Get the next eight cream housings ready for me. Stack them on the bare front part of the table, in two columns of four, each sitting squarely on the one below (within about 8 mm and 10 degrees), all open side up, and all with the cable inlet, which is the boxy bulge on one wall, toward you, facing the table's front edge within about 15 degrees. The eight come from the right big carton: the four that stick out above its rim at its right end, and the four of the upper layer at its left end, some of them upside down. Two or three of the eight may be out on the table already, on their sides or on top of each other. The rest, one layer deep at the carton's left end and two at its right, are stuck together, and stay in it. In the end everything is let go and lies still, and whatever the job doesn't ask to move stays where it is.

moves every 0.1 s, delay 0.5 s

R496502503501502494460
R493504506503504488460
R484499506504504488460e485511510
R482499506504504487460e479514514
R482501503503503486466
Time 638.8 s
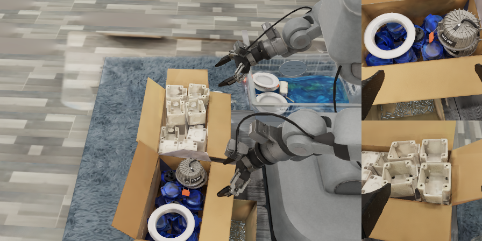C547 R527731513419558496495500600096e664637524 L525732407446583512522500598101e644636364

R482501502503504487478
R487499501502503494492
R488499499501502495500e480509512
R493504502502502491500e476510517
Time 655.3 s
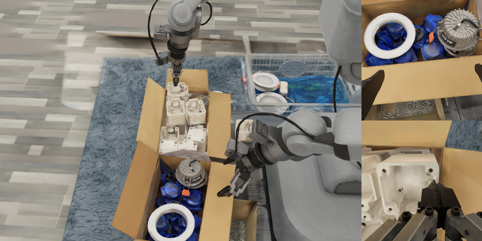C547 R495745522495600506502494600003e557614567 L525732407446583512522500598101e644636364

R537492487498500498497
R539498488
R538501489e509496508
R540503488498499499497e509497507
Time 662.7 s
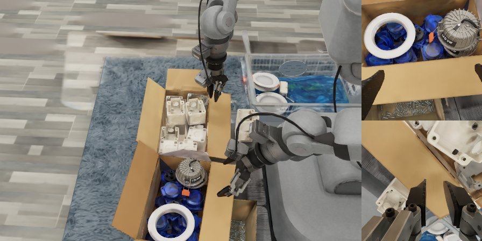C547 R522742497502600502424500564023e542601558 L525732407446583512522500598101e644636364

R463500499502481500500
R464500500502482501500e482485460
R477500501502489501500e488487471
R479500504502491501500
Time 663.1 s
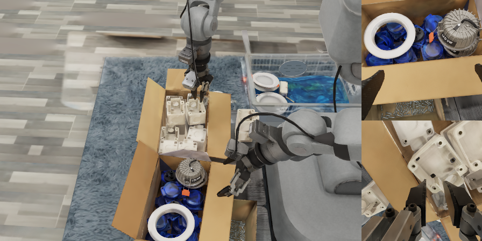C547 R511741495501600504410499544023e532593546 L525732407446583512522500598101e644636364

R482503502501489500500
R480502499501489501500
R484501500501492501500
R488502501501494500500
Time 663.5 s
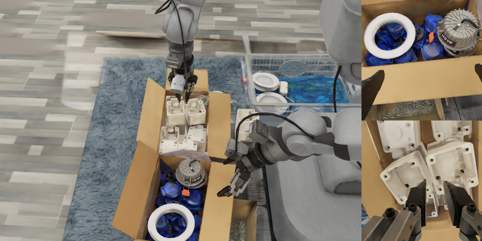C547 R498741493500600505402499521023e525589533 L525732407446583512522500598101e644636364

R490504501501495500500
R492505500501495501500
R495506500501495500500
R496505499500495499500e502510501
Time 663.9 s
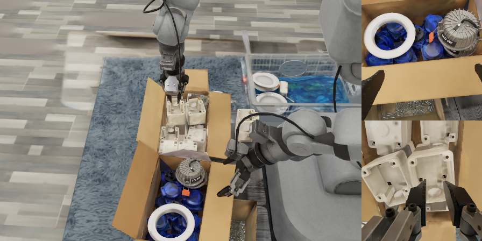C547 R492741493500600506400499509023e523588527 L525732407446583512522500598101e644636364

R494505500500495500500e503511503
R496504499
R499502498
R501501498
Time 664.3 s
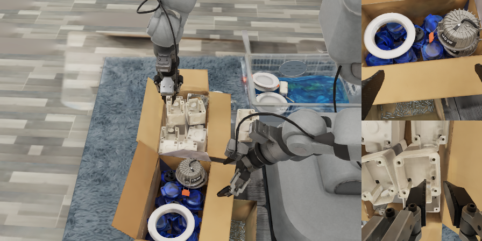C547 R488742493499600507400499501023e523590525 L525732407446583512522500598101e644636364

R502501498
R501501498
R501501499
hold
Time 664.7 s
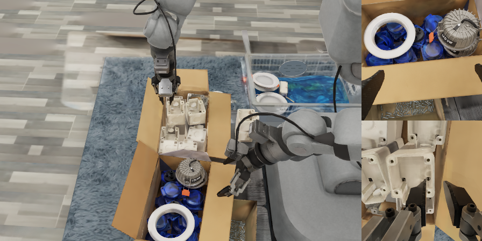C547 R487743493499600507400499499023e523591525 L525732407446583512522500598101e644636364

hold
hold
R501507501500499499500
R501513501
R501516502
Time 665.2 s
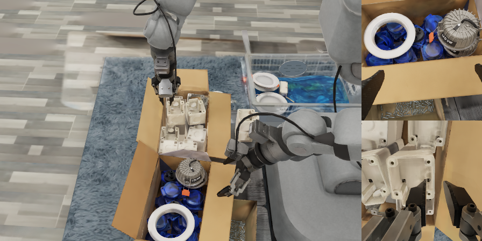C547 R487744493499600506400499498023e523592524 L525732407446583512522500598101e644636364

R500515503
R500513503e506517505
R500511503e506517507
R500508500
R499504500
R499501500500499500476
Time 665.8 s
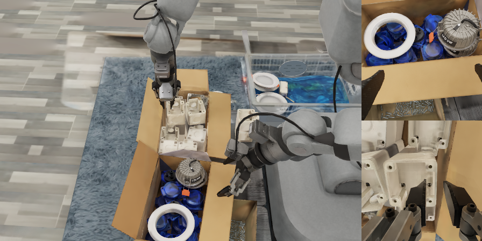C547 R487749492500600506400500497023e524597523 L525732407446583512522500598101e644636364

R500500499500499500476
R500500500500500500485
hold
hold
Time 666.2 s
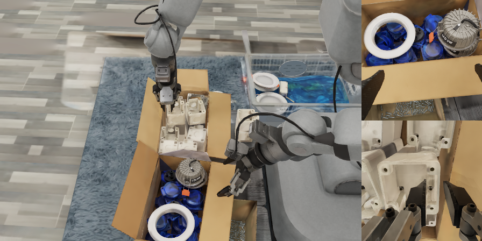C547 R487752493500600506400500497019e526601524 L525732407446583512522500598101e644636364

hold
R498492500
R497483499
R494471498500502500498e498482517
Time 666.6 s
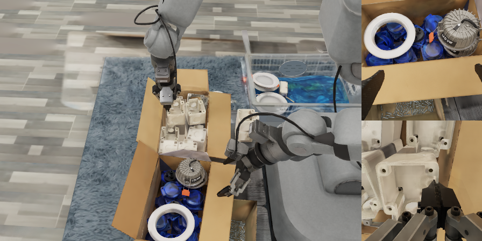C547 R487752493500600506400500497003e526600525 L525732407446583512522500598101e644636364

R493464496500503500498e499479520
R497461493498510501498
R502461493498515501498
R515467497498518501498
R522471497498518501498
R534479499498517500498e501470514
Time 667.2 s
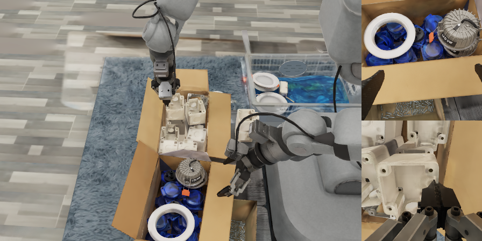C547 R486743494500600508400500500003e525595529 L525732407446583512522500598101e644636364

R535485502499516500498e499469508
R524493506501509500498
R523497505500509500498
R529498504499515500498e507496517
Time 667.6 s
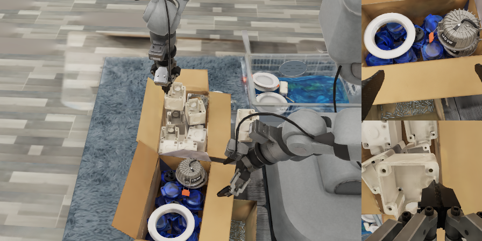C547 R491730494500600506403499526003e527587539 L525732407446583512522500598101e644636364

R525499502499510499498e502492506
R526501502499509500498
R527501505499515502498
R526503503499511499498e502497505
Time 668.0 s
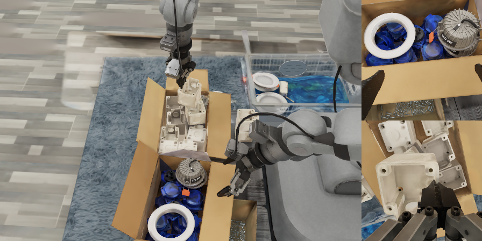C547 R500727495500600505410497544003e528580544 L525732407446583512522500598101e644636364

R527504499499510499498e499495498
R526504504500514501498
R525504506500510499498
R527507503499510499498e502502503
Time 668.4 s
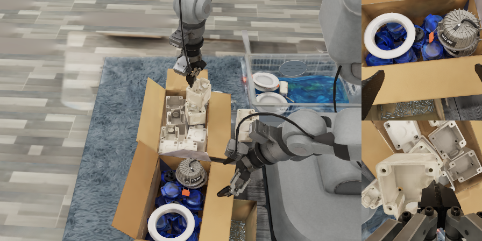C547 R511727498499600505421497561003e530579548 L525732407446583512522500598101e644636364

R528508503499516501498e504505506
R526506506500510499498
R527507504499510499498
R527510504499515501498
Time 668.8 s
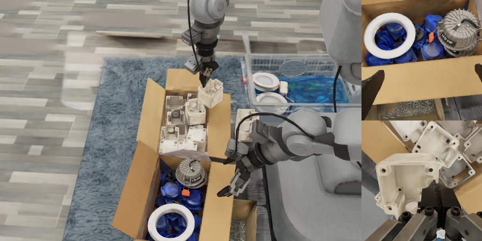C547 R522729499502600504431498573003e532580552 L525732407446583512522500598101e644636364

R526508503499510499498
R526508501499511499498
R526511503499516501498
R526510502499510499498
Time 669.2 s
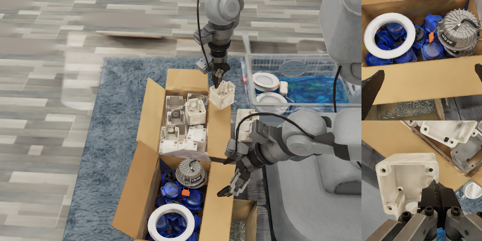C547 R529732500500600503446498584003e534583555 L525732407446583512522500598101e644636364

R524510501499511499498
R523513503499515501498
R524511503499511499498e516518512
R520510501499509499498e515517510
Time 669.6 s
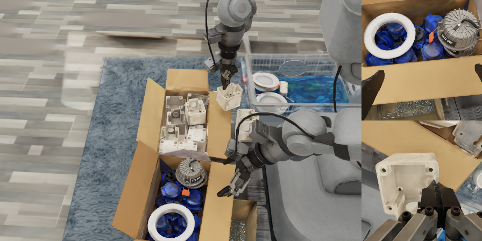C547 R539736503500600502464498593003e538588560 L525732407446583512522500598101e644636364

R514511500499510501498
R517512502500510500498
R513509502500508500498
R508508501500506500498
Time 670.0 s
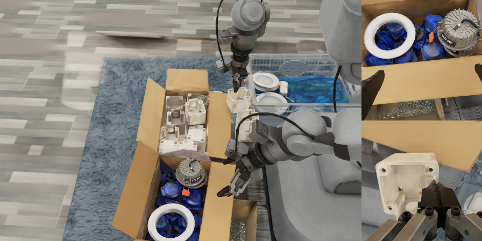C547 R549741504501600501479499598003e543595563 L525732407446583512522500598101e644636364

R506508501500505500498
R503508500499505500498
R503507500499505500498
R502506501500505500498
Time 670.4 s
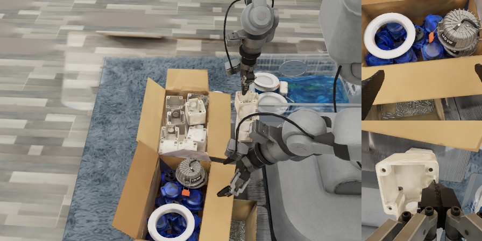C547 R555745505500600501493499600003e547601566 L525732407446583512522500598101e644636364

R503506500500504500498
R502506500500504501498
R501504499
hold
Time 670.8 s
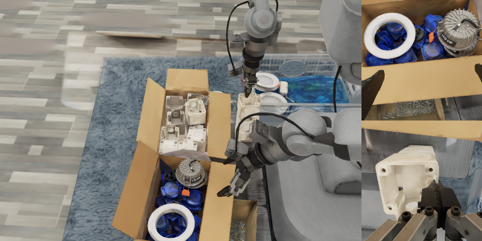C547 R557748505500600500499500600003e549603566 L525732407446583512522500598101e644636364

R498500498
R499500498
Re503501503
hold
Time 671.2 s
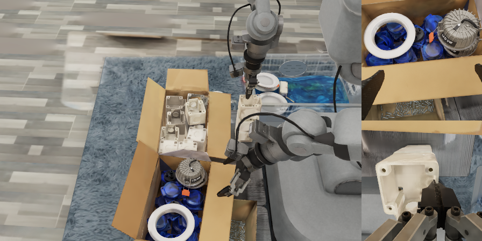C547 R558750506500600501503499600003e550605566 L525732407446583512522500598101e644636364

hold
hold
hold
R499503501
R499506501500500499497
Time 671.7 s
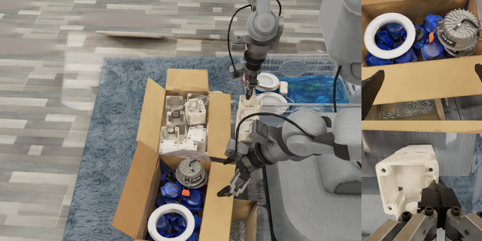C547 R558750505500600500504500600003e551606566 L525732407446583512522500598101e644636364

R499506500
R499505499
R501503498
R501502498
R501501498500500499522
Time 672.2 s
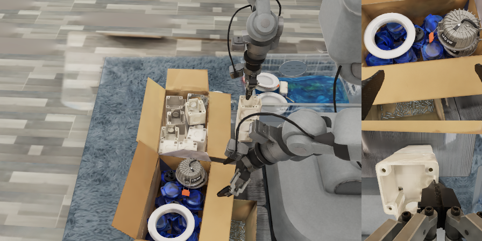C547 R557751506500600501503499600003e551606566 L525732407446583512522500598101e644636364

R500501499500500499522
R500500499500500500518
R500500499499500500505
hold
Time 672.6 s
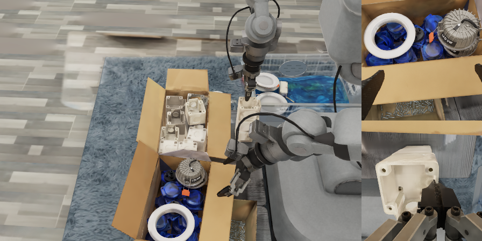C547 R557753506500600501503499600003e551607566 L525732407446583512522500598101e644636364

hold
hold
hold
hold
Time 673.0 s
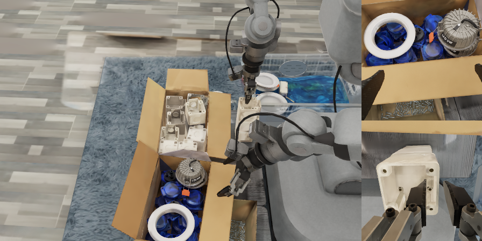C547 R557753505501600500503500600023e551607566 L525732407446583512522500598101e644636364

R500492500
R500484500
R498479499500499500500
R499479499500497500500
R494483498500489500500
R490487498500482500500e494488499
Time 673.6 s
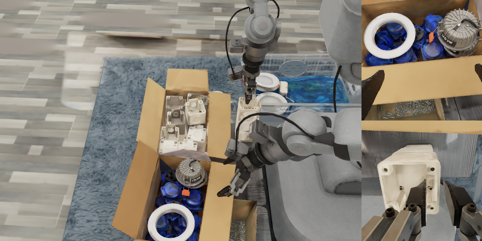C547 R558752506501600500503500600023e551606566 L525732407446583512522500598101e644636364

R484491496500480501500e492490496
R483493496500481501500
R481495495500480501500
R481497497501480501500
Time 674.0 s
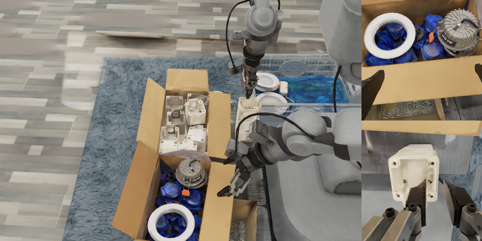C547 R557744505502600500496500600023e550602568 L525732407446583512522500598101e644636364

R481498497501481500500
R481498498500481500500
R479498499500480501500e490492491
R481499499501480501500e490492489
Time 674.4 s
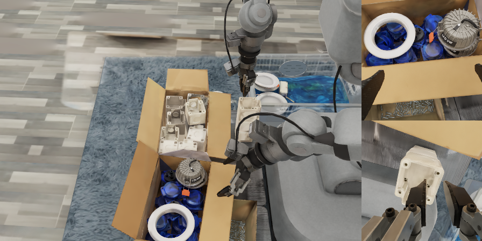C547 R551741503501600500467500594023e546597566 L525732407446583512522500598101e644636364

R481499496500481500500
R480499496500480500500
R479500500501480501500
R480500499501481501500
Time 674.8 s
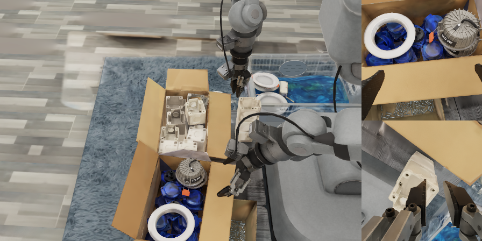C547 R544741501501600500441500581023e540593560 L525732407446583512522500598101e644636364

R481500499501481501500e480484471
R480500498501480501500e480482467
R479501499501479501500
R479501500501480501500
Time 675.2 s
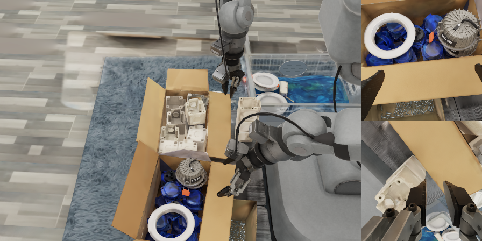C547 R538740499501600500420501560023e535589554 L525732407446583512522500598101e644636364

R480502500501481501500
R480502499500481501500
R487501501501489500500
R488501501501491500500
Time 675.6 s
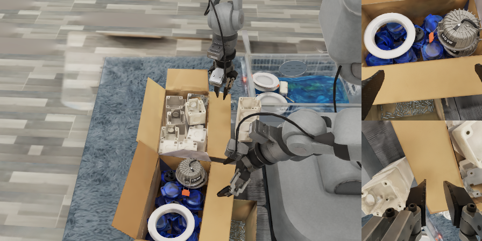C547 R530741497501600500405501531023e528584542 L525732407446583512522500598101e644636364

R489502499500488500500
R487502499500488501500e499501496
R491501501501493501500e501503503
R494503499500495500500
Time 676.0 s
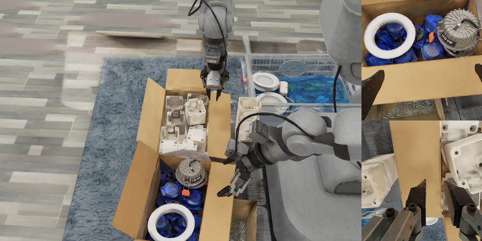C547 R525741496500600500401500512023e525582536 L525732407446583512522500598101e644636364

R495504498500492500500
R493505499500491500500
R495505500500491500500e501507501
R495504501501494500500e503508507
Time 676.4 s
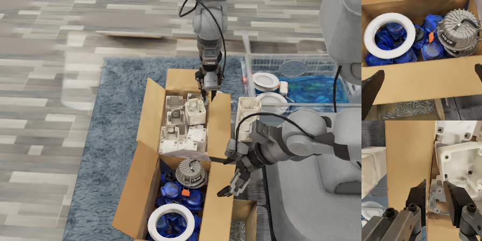C547 R521742496500600501400500496023e523582532 L525732407446583512522500598101e644636364

R499502500
R499500498
hold
hold
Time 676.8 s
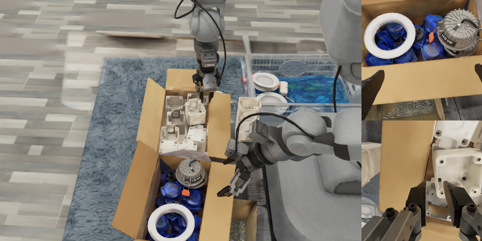C547 R519743495500600501401500484023e523583531 L525732407446583512522500598101e644636364

hold
R500507500499500500500
R499513500
R500516501
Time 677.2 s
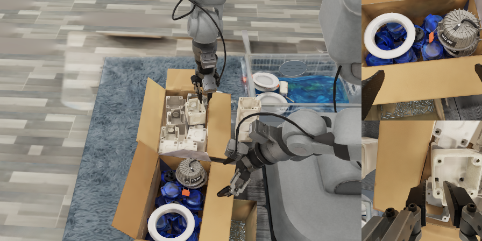C547 R519744495500600501401500483023e524585532 L525732407446583512522500598101e644636364

R500515500e506518507
R501513500e506517510
R501511499
R500508499
R500505499
R500502499499499500476
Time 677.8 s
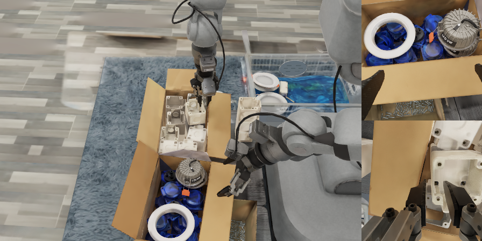C547 R519750495500600500402500482023e525590533 L525732407446583512522500598101e644636364

R500501498499499500476e502503504
R500501500500500500485e502502504
hold
hold
